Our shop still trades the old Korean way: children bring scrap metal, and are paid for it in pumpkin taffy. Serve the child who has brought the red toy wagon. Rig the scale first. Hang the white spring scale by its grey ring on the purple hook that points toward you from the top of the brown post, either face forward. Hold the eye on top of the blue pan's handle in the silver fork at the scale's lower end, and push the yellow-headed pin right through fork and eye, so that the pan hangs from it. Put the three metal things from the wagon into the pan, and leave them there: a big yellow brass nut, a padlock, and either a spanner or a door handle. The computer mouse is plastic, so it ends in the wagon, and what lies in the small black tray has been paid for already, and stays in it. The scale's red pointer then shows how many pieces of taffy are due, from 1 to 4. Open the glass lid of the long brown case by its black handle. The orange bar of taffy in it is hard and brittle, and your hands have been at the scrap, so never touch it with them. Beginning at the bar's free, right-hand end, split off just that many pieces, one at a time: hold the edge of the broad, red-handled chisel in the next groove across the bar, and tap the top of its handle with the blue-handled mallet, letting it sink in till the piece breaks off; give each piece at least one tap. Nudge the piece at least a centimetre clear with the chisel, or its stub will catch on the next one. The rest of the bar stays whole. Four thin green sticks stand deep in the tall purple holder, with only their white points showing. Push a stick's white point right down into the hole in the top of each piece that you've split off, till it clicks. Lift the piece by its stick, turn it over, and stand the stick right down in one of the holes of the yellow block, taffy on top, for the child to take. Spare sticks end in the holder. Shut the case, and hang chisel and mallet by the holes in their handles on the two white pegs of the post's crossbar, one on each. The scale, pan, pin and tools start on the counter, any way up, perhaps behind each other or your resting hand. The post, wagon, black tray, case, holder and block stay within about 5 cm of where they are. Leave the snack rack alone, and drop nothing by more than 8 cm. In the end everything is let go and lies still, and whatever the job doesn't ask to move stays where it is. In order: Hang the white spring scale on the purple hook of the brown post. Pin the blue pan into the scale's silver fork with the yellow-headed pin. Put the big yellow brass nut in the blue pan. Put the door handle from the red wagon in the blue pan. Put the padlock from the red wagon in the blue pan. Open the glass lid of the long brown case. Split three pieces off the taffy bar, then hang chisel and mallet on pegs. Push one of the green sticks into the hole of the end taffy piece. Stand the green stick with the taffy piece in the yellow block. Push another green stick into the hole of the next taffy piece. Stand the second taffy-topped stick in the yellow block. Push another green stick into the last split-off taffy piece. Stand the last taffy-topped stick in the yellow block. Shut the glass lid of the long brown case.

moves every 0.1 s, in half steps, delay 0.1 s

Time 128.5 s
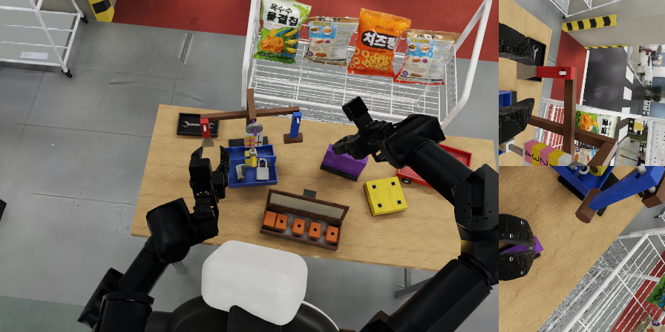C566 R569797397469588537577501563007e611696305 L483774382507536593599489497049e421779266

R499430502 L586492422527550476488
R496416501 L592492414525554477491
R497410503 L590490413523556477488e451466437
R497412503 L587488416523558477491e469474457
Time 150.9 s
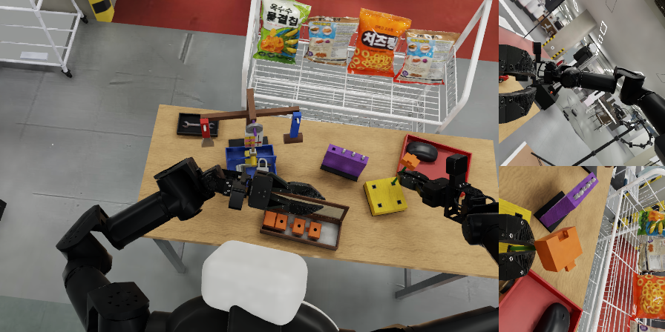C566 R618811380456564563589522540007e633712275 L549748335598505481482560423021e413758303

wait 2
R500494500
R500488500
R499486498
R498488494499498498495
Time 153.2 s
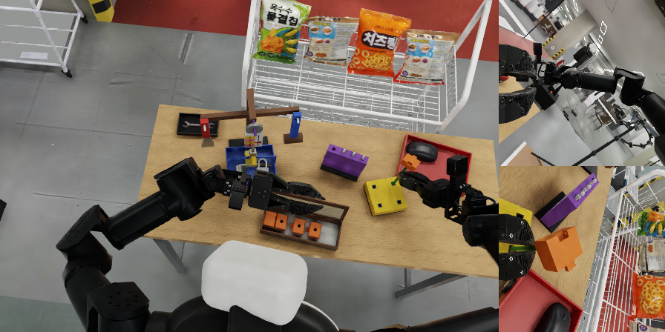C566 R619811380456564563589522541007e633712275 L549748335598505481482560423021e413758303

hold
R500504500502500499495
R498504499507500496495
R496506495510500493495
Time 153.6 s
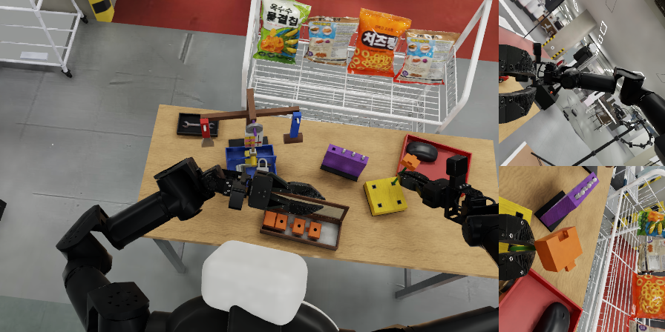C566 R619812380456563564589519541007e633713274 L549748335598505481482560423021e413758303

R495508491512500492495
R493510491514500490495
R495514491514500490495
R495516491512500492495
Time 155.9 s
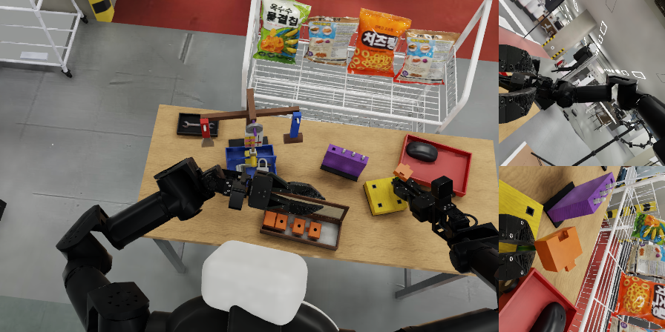C566 R617818378463555575590501543007e634718273 L549748335598505481482560423021e413758303

R501504498499500498516
R501502498500500500513
R500500500500500500506
hold
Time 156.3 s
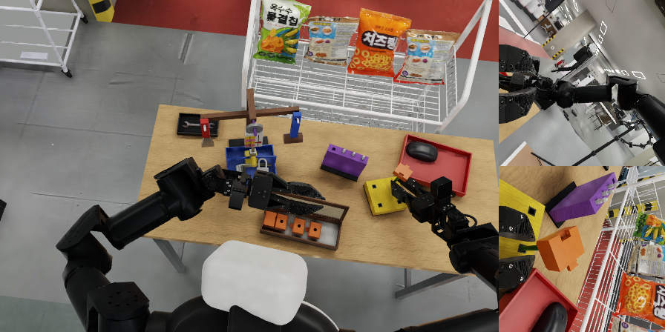C566 R617818377464555575590501543020e634718272 L549748335598505481482560423021e413758303

hold
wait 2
R509486481
R517472464
R525464454
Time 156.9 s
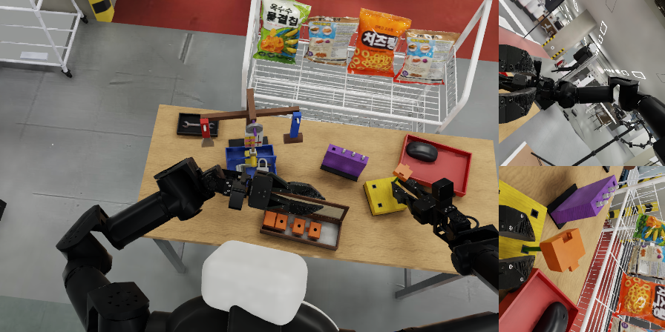C566 R619816373464556575590500543021e635717267 L549748335598505481482560423021e413758303

R521458455
R520450461503494503500
R514440469505488503500
R492422488504482499500
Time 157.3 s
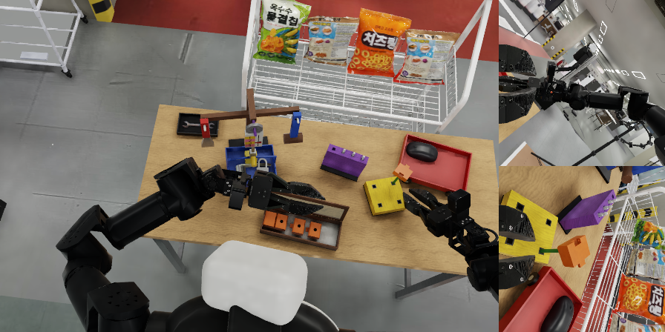C566 R623808363460556573588501548021e638716253 L549748335598505481482560423021e413758303

R465408501501474496500
R429404534500464492500
R411416552497458490500
R395446569494454487500
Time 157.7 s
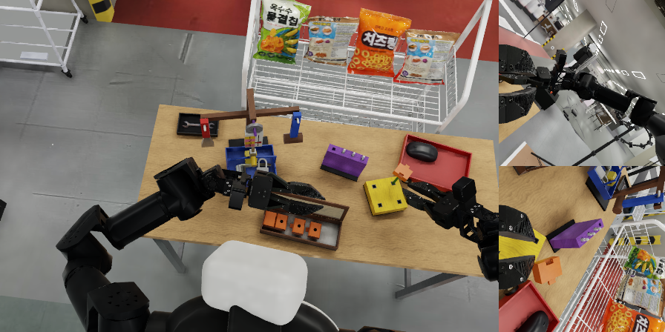C566 R610792366446560559573499568021e637714253 L549748335598505481482560423021e413758303

R399474578492456486500
R404500581490458486500
R417518581490462486500
R436526568490470488500
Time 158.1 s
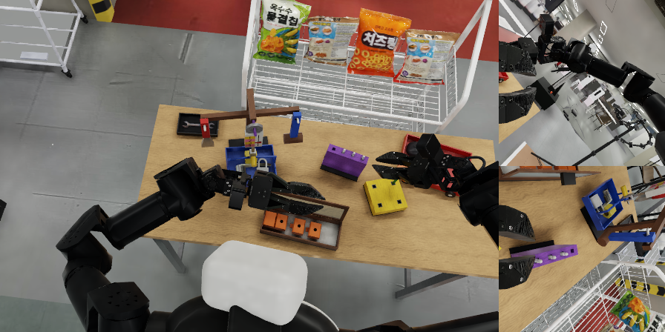C566 R589791382437570535548499588021e630707280 L549748335598505481482560423021e413758303

R452524557493478491500
R472522541495486495500
R481516528497490497500
R494508514
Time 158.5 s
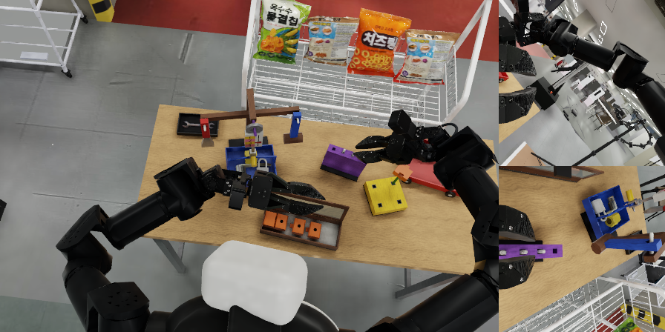C566 R582795391437574524537501593021e621707297 L549748335598505481482560423021e413758303

R497502505
hold
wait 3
R489512505
R479526508
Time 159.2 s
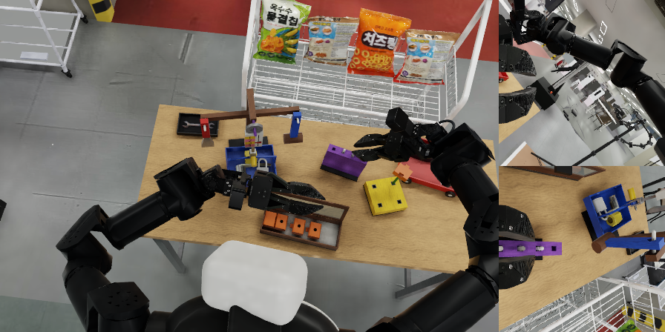C566 R581796392437574524536500593021e618709300 L549748335598505481482560423021e413758303

R477530506
R481526507
R482522509
R481522507
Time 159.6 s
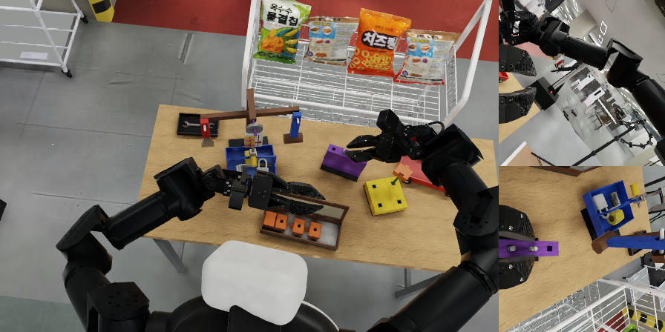C566 R576801394437574524536501593021e616711302 L549748335598505481482560423021e413758303

R490512503499500498480
R498504501499500498480
R502500501499500498486
R502500501500500500495
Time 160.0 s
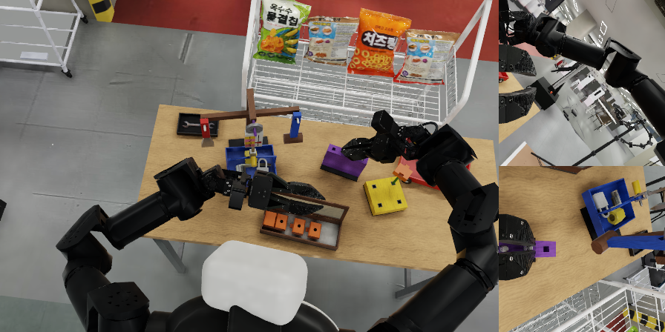C566 R575803394437574524536501593007e615712303 L549748335598505481482560423021e413758303

R502500501500500500495
R502500499500500500495
hold
hold
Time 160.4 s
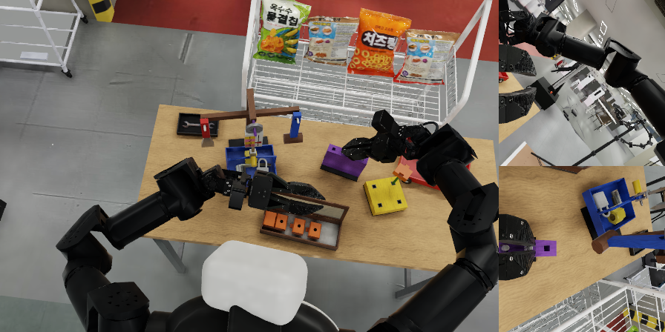C566 R575803394437574524536501593007e615712303 L549748335598505481482560423021e412759301

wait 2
R500482500 L493504506493496491500
R500464500 L485510514487490483500
R501450502 L469528529474480474500
R501448502 L458532537466476466500
R501432502 L456542537464476466500
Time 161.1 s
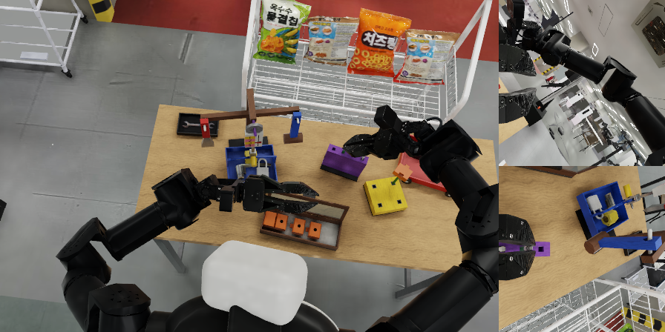C566 R575794394437574524536501593007e617707301 L543750339598483493502550413021e412765294

R501420502 L459538538466476466500
R501412502 L465530532471478469500
R500416500 L472528526475482476500e527536449
R499434498497502503495 L480518518481488483500
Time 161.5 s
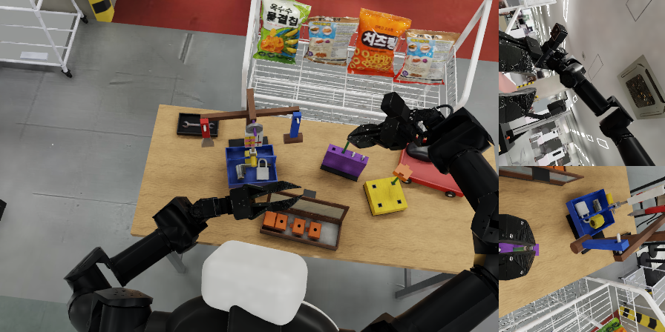C566 R575778394437574523536501593007e618700299 L536756345592463513524528407021e415772283

R497450497493504506495 L485514514487490489500
R496464487481510522495 L493506510495494495500
R494466479469516538495 L497502505
R501476473460522544495
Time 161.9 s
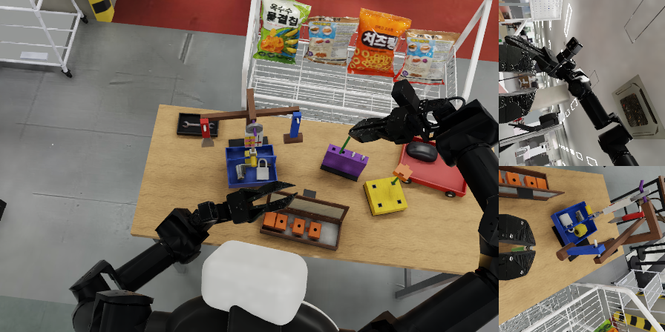C566 R573768391426565518540521589007e619698298 L534758347589459519529521407021e417775279

R499476467455524548495
R498476463454522550495
R499480461456522550495
R500486456456524550495
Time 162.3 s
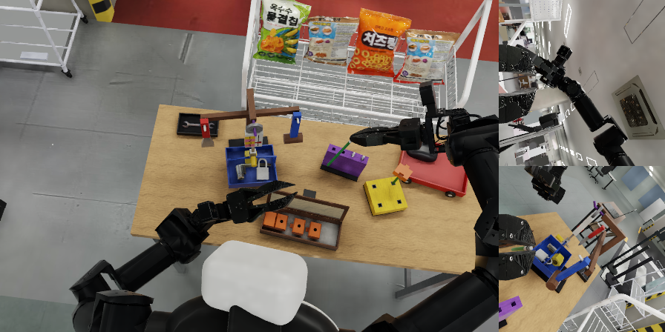C566 R571761382407534514535567565007e621704296 L534758347589459519529521407021e417775279

R499486451454522550495
R493492444452520551495
R488492443454520550495
R485496438454520550495
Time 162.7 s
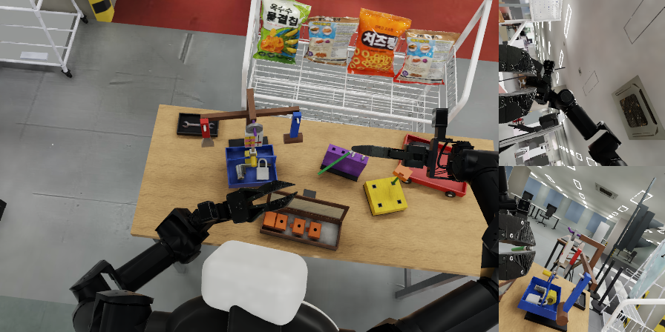C566 R570758371403503524511593534007e627709288 L534758347589459519529521407021e417775279

R479496433456520550495
R474500437462516542495
R472500443468512536495
R474498457478508525495
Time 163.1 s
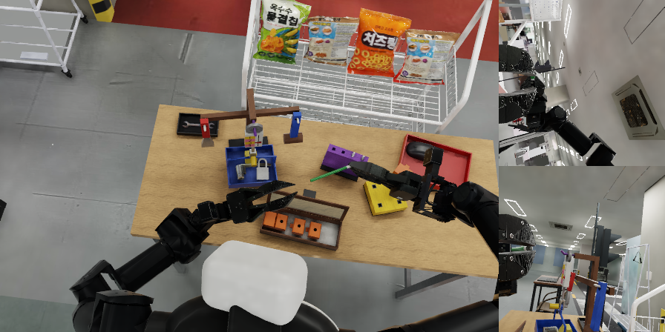C566 R566756361408484536487599511007e632713279 L534758347589459519529521407021e417775279

R478500467484504517495
R487498483492502508495
R496504493
hold
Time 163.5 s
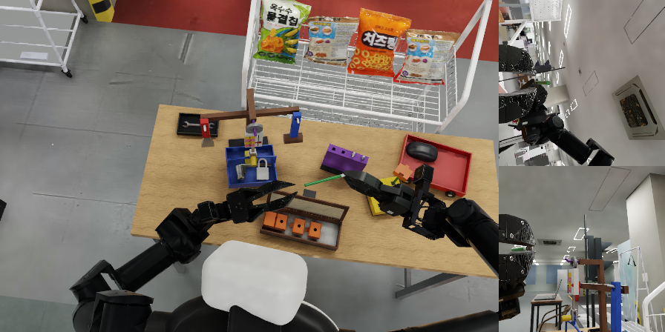C566 R563756357410480539480598505007e634714274 L534758347589459519529521407021e418775279

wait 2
L518492503499500498500
L535484507499500496500
L543480505
L545482504
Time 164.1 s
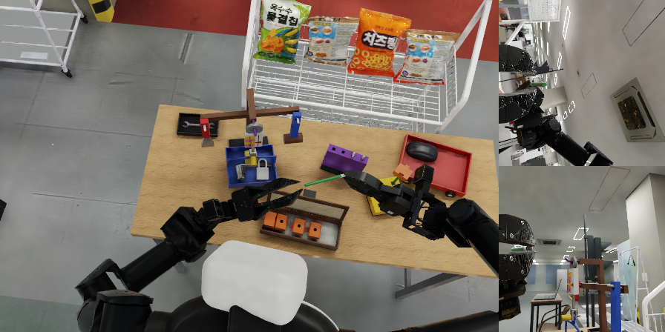C566 R564756357410480540480598505007e634714274 L539755349588457520530520407021e421776281

L538484504
L532484502
L516492500502502499479
L507496496502502499479
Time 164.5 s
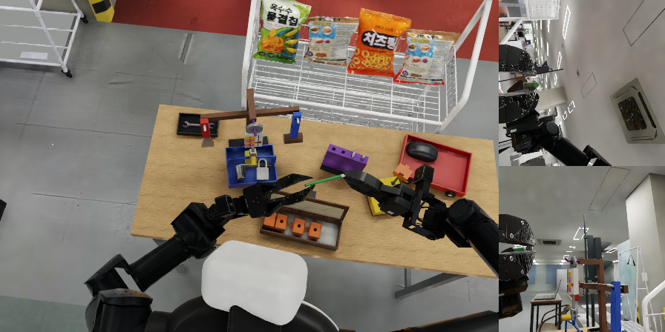C566 R564756357410480540480598505007e634714274 L545752350588457519530520407011e425777283

L503504497501500502486
L502502501501500502494
L500502500501500502494
L500502500500500500494
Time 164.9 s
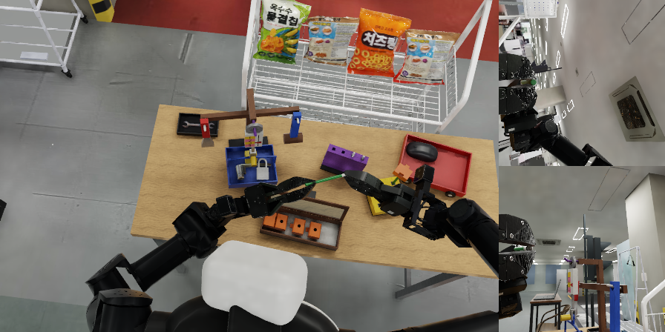C566 R564756357410480540480598505007e634714274 L545752349588457519530521407007e425777283

hold
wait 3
R498500499500500500517
R498500499500500500517
R498500501500500500514
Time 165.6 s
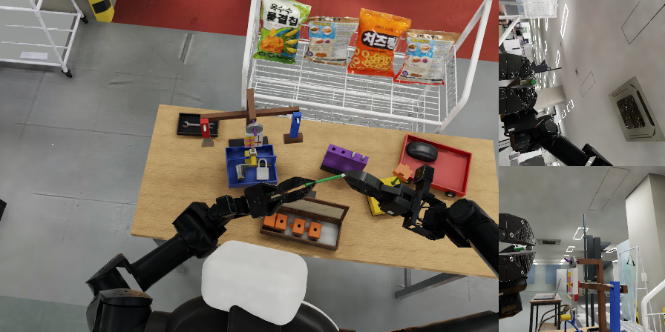C566 R563756357410480539480598504016e634714274 L545752349588457519530520407007e425777283

R503500503500500500507
hold
hold
hold
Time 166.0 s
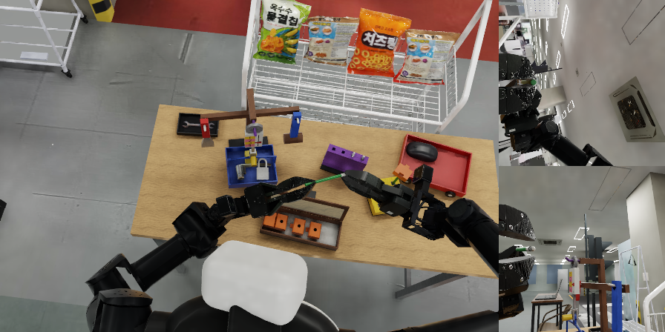C566 R563756357410480539480598504022e634714274 L545752350588457519530520407007e425777283

hold
R519504493
R536506486
R551512482
R555512481
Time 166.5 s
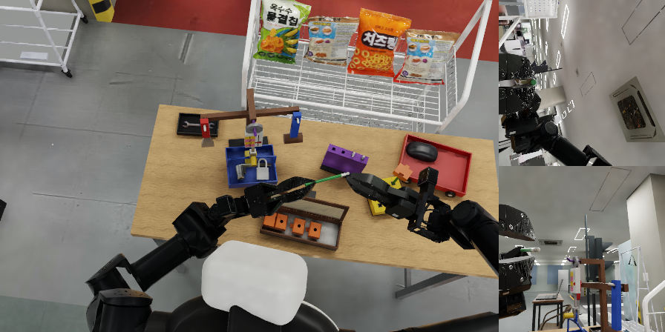C566 R569757354410480539480598505022e634714273 L545752350588457519530520407007e425777283

R543512484
R530508490
R515504496 L504512499496508509494
R506502500 L508524500491514519494
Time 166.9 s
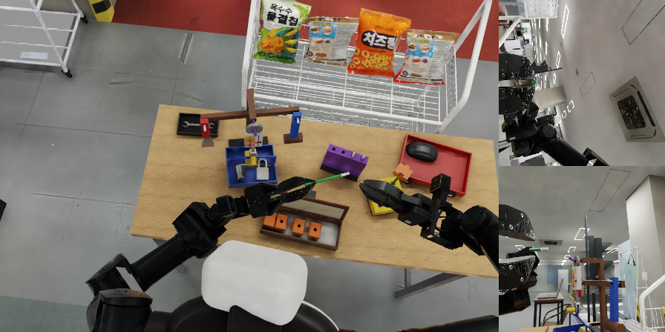C566 R576759352410480539480598504022e635715271 L546755349591462517525519405007e423775286

L510534499491524534494
L514544492488536545494
L510538493492536552494
L509534489499536554494
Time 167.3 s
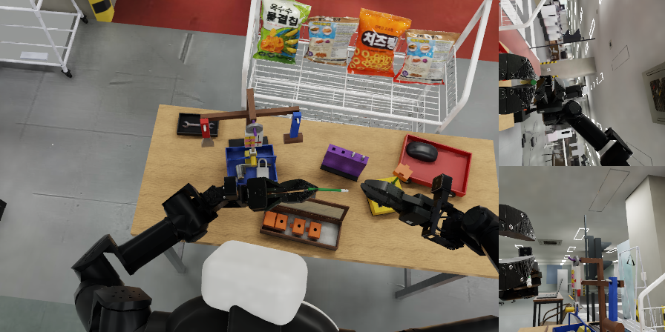C566 R576759352410480539480598504022e635715271 L549764348600492498499514401007e418767295

L508528485503534557494
L508528485506530559494
L511528480510526559494e535436580
L515534479513522563494e555436578
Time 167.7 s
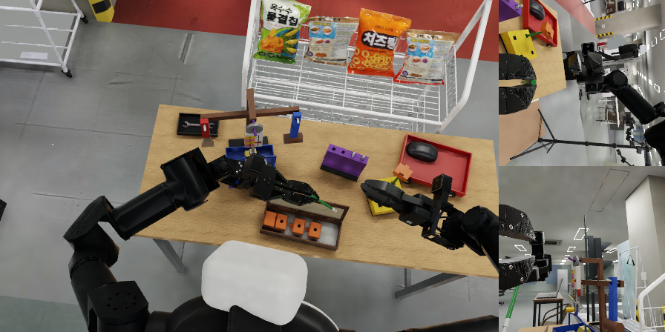C566 R576759352410480539480598504022e635715271 L550775343588541475470507405007e422751314

L521540478515516562494
L523548479517512560494
L525556478514508552494
L523558487512504544494
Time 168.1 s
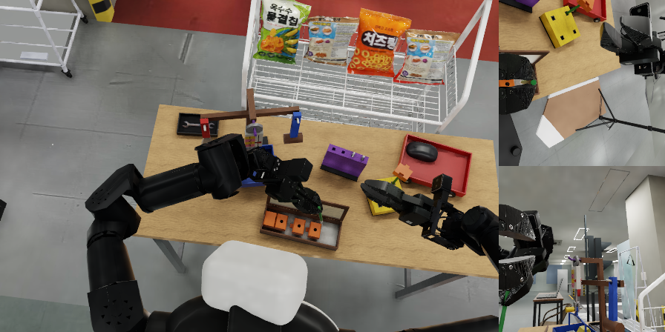C566 R576759352410480539480598504022e635715271 L555786339561575475461501408007e435741325

L516554498508500529494
L511544501506500515494
L501540504502498508494
L501534502
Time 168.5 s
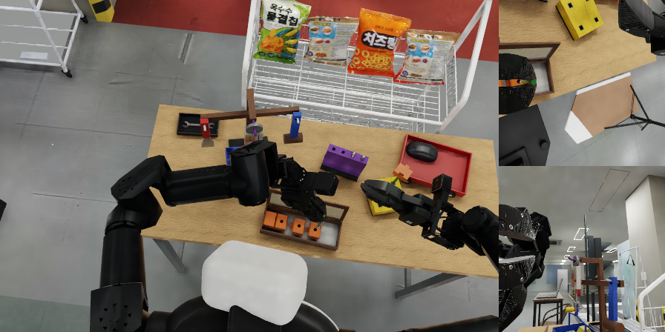C566 R576759352410480539480598504022e635715271 L556794338553582477461500408007e444738328

L499520504
L499510502
L501502504
L501502504
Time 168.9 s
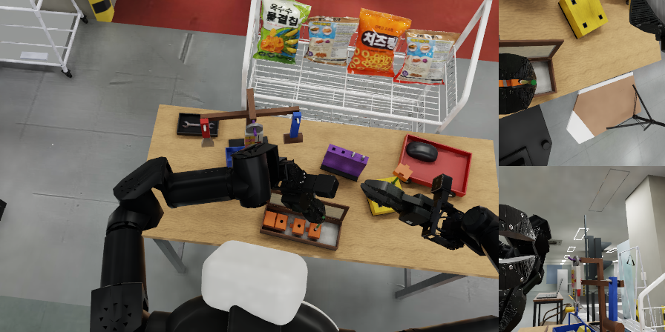C566 R576759352410480539480598504022e635715271 L556796338553582477461500408007e444739327

hold
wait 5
L498506501499500498494
L496512501499498496494
L492512502
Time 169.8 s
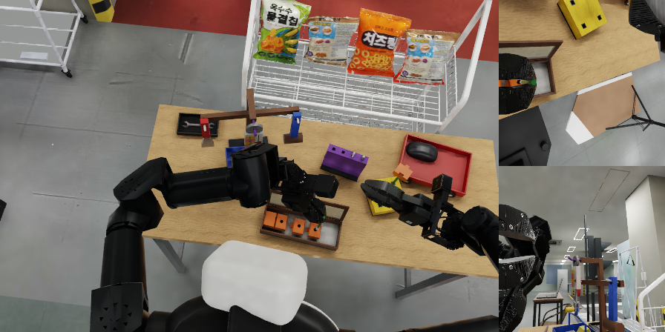C566 R576759352410480539480598504022e635715271 L556797339554581478462500408007e444739327

L496502499
L500496500
hold
hold
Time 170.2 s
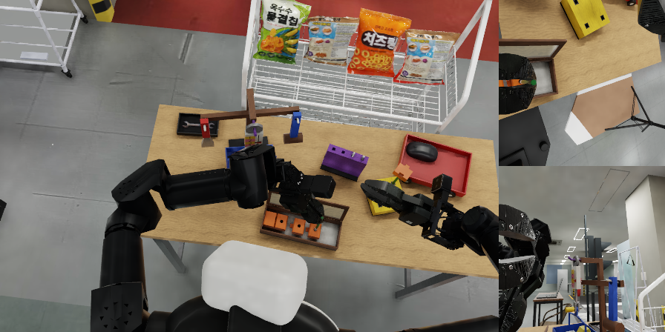C566 R576759352410480539480598504022e635715271 L556798338554581478462500407007e443741327

hold
L501506502
L502514501
L500514500
L499516496
L499520498
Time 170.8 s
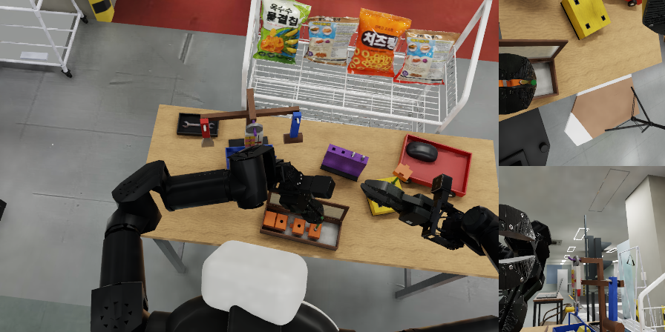C566 R576759352410480539480598504022e635715271 L556800339555581478462500407007e443741326

L498516499
L498516499
L500520500
L498518501
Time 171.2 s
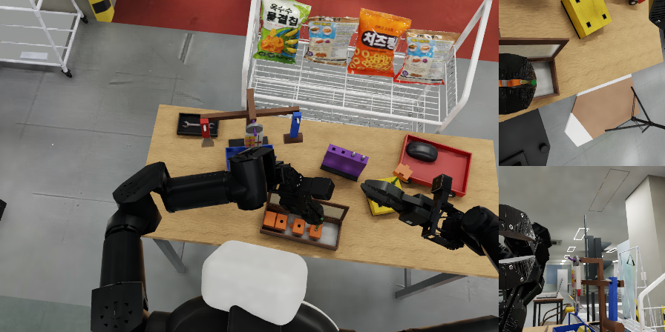C566 R576759352410480539480598504022e635715271 L557802339555580478462501408007e443742326

L496522499
L494528500
L494532500
L490536501
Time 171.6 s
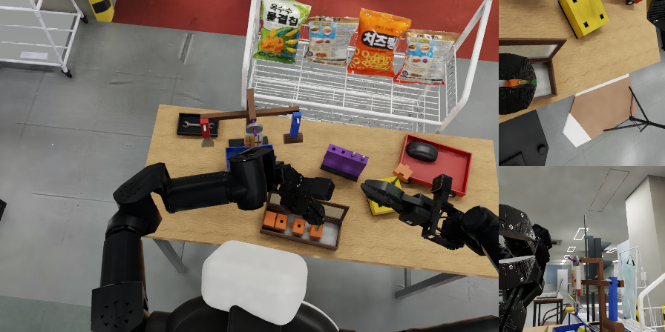C566 R576759352410480539480598504022e635715271 L557803339556580478461501408007e443743325

L491532498
L491532496
L487532497500498506494
L500500500500500500494
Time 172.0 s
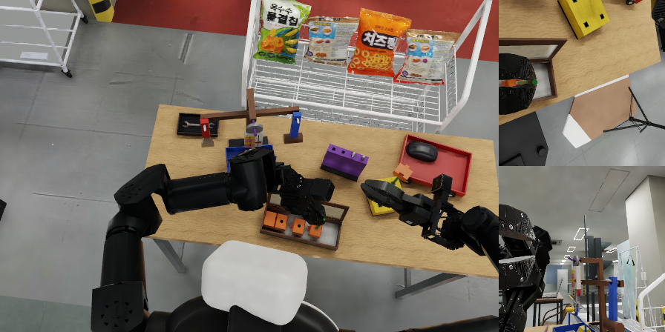C566 R576759351411479540479598504022e635716268 L558803339556579478461502408007e443743326

hold
L498504501
L498504501
R497510480494506510500 L498482501
R495520460489512520500 L498460501
R490542426478518531500 L502438499
R485548409472524541500 L502430501
R483550409473520539500 L505436495501502487494
